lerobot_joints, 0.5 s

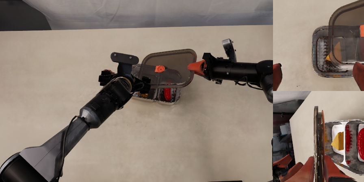R joints -6 105 -69 69 62 -26, 412 -184 211, 39 76 -51, -14 -50 -85, 14. L joints -40 104 -81 22 43 -40, 391 39 189, 57 -12 -81, -22 -98 -1, 98. Camera 62 22 865, 38 -1 -92, -3 -100 0
{"right_j1.pos": -5.7, "right_j2.pos": 104.7, "right_j3.pos": -68.7, "right_j4.pos": 69.1, "right_j5.pos": 62.1, "right_j6.pos": -25.8, "right_grip.pos": 14, "left_j1.pos": -40.4, "left_j2.pos": 103.8, "left_j3.pos": -81.0, "left_j4.pos": 22.2, "left_j5.pos": 42.5, "left_j6.pos": -40.2, "left_grip.pos": 99}

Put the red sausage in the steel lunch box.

{"right_j1.pos": -2.9, "right_j2.pos": 105.5, "right_j3.pos": -67.5, "right_j4.pos": 69.8, "right_j5.pos": 61.7, "right_j6.pos": -27.1, "right_grip.pos": 8, "left_j1.pos": -40.4, "left_j2.pos": 103.7, "left_j3.pos": -81.0, "left_j4.pos": 22.1, "left_j5.pos": 42.5, "left_j6.pos": -40.1, "left_grip.pos": 100}
